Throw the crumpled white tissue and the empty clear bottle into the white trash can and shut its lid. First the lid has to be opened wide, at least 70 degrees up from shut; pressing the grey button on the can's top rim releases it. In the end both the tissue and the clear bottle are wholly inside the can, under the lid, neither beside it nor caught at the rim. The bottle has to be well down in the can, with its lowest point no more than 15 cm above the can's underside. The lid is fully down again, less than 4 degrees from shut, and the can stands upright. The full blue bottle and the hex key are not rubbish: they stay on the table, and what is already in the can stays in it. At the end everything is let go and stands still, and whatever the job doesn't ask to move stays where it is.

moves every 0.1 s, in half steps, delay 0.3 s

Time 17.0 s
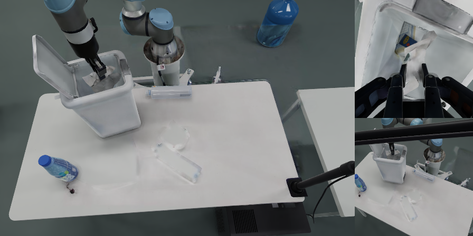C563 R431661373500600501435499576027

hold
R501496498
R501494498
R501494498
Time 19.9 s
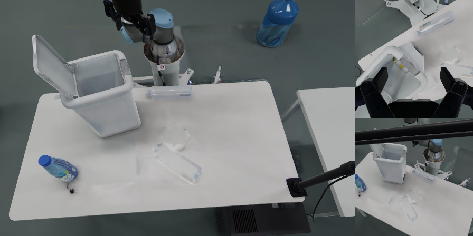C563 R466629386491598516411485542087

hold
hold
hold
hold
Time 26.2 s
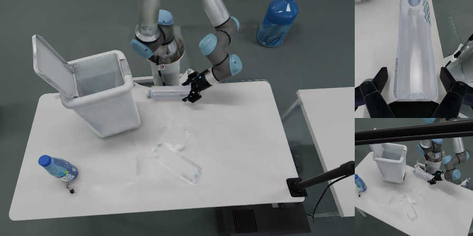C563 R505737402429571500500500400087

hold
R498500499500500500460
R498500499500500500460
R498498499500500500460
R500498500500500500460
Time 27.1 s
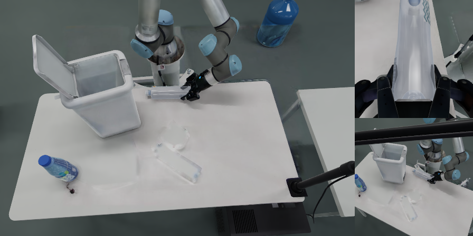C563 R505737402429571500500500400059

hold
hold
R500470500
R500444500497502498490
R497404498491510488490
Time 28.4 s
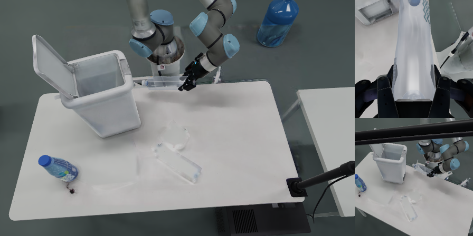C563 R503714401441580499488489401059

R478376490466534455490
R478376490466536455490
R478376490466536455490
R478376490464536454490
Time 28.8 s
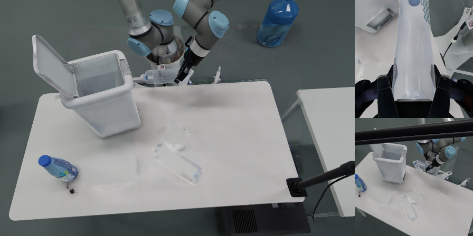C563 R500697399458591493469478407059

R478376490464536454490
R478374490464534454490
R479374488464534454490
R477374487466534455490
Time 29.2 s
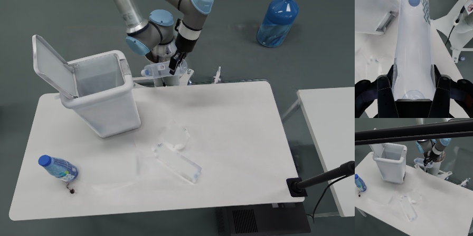C563 R497684398472595486453474416059

R477374487466534455490
R477372487466534455490
R477372487464536454490
R477372487464536454490
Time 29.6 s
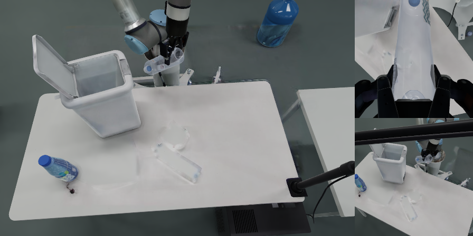C563 R494668397489596473435473429059

R477372487464536454490
R476372489464534454490
R476372489464534454490
R476370489464534454490
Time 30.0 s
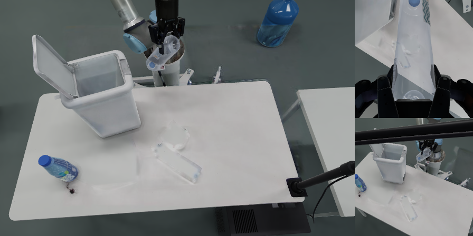C563 R492654395501592462422476442059

R475368488466534455490
R458362480468534456490
R441354475467532458490
R413358466473526466490
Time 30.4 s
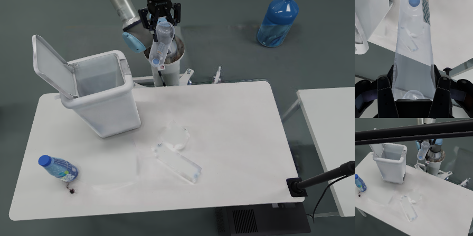C563 R489639394511584448411485457059

R392364459480518475490
R374374450488512484490
R398408460493506492490
R389412457496504495490
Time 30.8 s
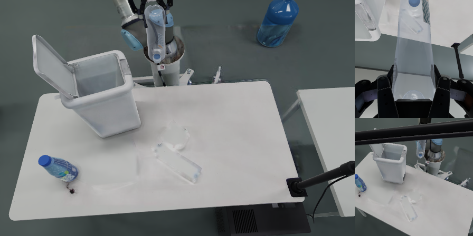C563 R482623391517575435405496470059

R384414454
R370408450
R360404447
R356404445
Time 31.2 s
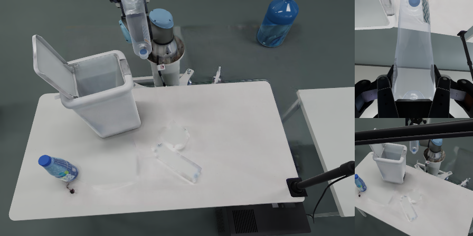C563 R469610386518571432403500474059

R371414451
R388426458
R420448470
R449468480
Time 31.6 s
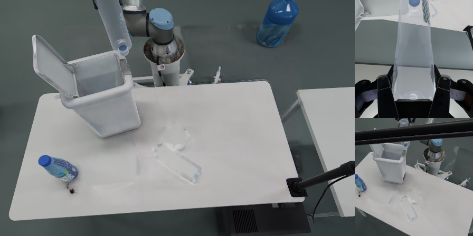C563 R453599380518571432403500475059

R472482488
R487492495
R495496497
hold
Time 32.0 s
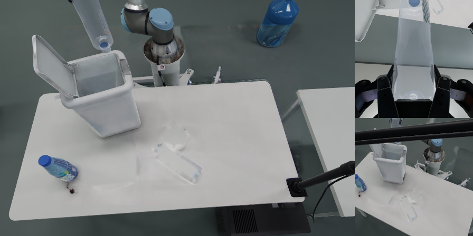C563 R442591376518571432403500475059

hold
hold
R497510494
R490538481
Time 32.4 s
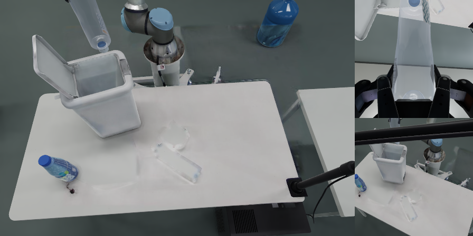C563 R442591375518571432403500475059

R481582466
R473634450
R466684443
R462726446
R462756457
R472704472
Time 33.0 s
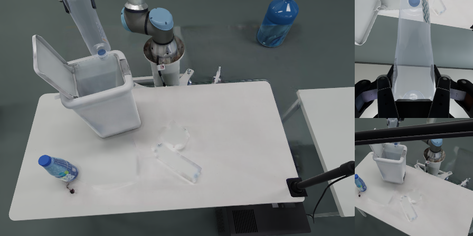C563 R440599372518571432403500475059

R476710489
R482708503
R486708517
R490690525
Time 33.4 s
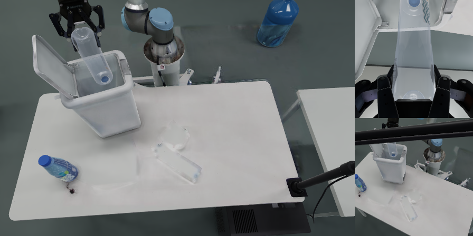C563 R435626366518571432403500475059

R494650527
R498600520
R499560513
R500532507
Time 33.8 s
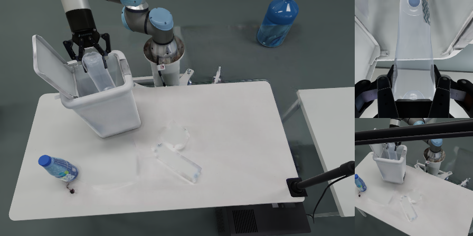C563 R433650367518571432403500475059

R500516504
R501508503
R501504503
hold
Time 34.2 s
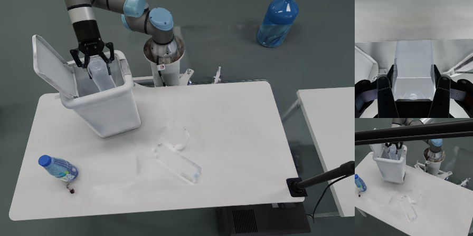C563 R433659368518571432403500475059

hold
hold
R500498500500500500529
R500498500500500500529
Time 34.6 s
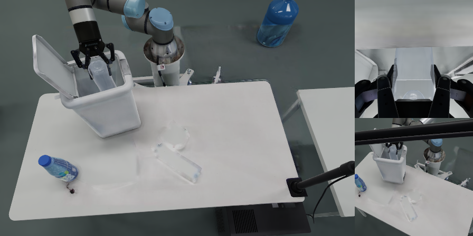C563 R433660369518571432403500475059

R500498500500500500529
R500498500500500500529
R500498500500500500521
R500498500500500500505
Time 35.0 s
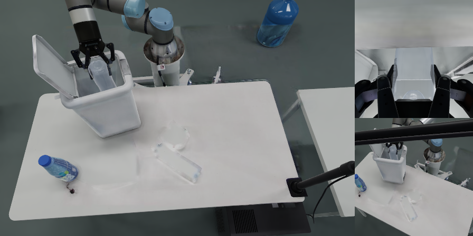C563 R433660369518571432403500475063

hold
hold
hold
R498472499499498502460
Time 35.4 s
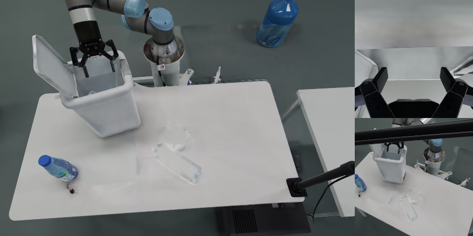C563 R433660369518571432403500475088

R497448501499496502460
R490410506499484506460
R481382512499474509490
R473372519498462515460
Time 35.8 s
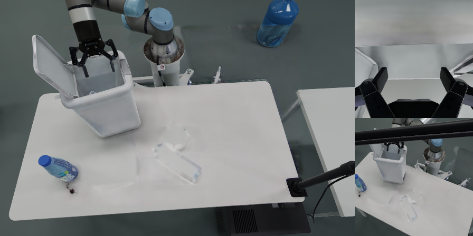C563 R433658369518571432403500474087

R464370526499452518460
R457376526498446520460
R453382526497442521460
R445390519497440521468
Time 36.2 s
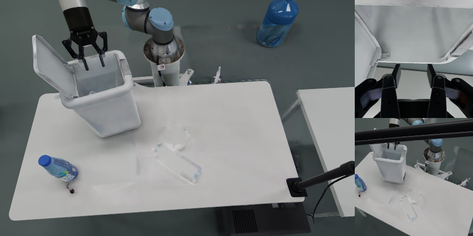C563 R431646370522571433406496465047

R439396513497440521483
R429404503497440521492
R421412493497440521493
R411420486497440521500
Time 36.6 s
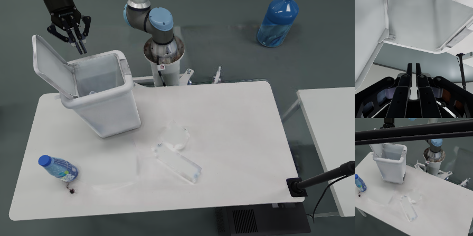C563 R426631373531573439418488444007

R405426477497440521500
R399430474497440521500
R397432470497438521500
R397436470497440521500
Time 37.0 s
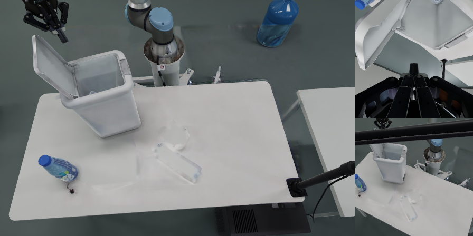C563 R416620372538576447436480426000

R399440471497442521500
R413448475499450518500
R424458479498456515500
R448472486498470511500
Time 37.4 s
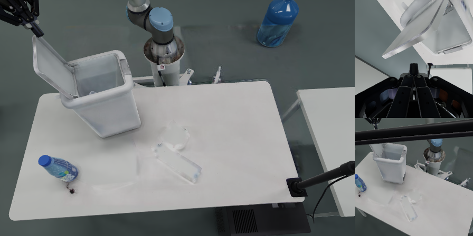C563 R404611369543579456458474413000

R466486492499480506500
R481494496501490503500
R490500497
R494502499
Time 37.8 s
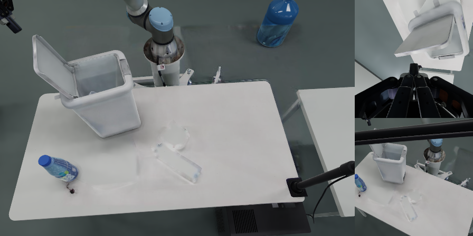C563 R395605366545581464477471407000

R497504498
R498504499
R498504499
hold
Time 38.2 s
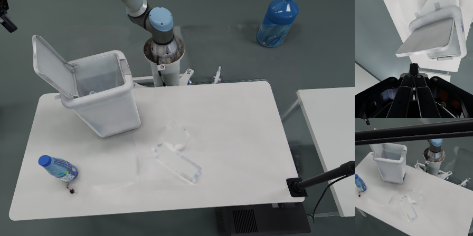C563 R393604366546582465480471406000

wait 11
R498508496
R493534492
R488572484
R488608481
R491636483
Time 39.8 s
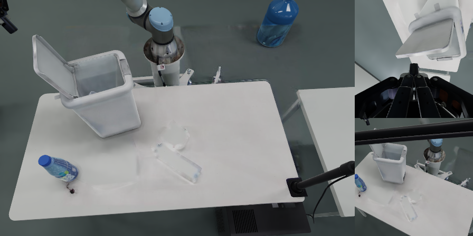C563 R393605365546582466480472406000

R494644490
R500624496
R503588499
R503552502
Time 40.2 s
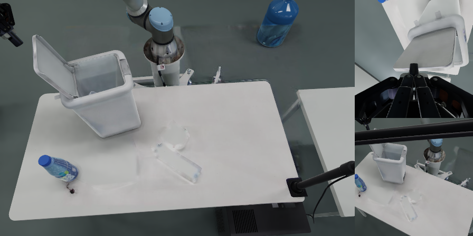C563 R391617363546582466480472406000

R503526502
R502510501
hold
hold
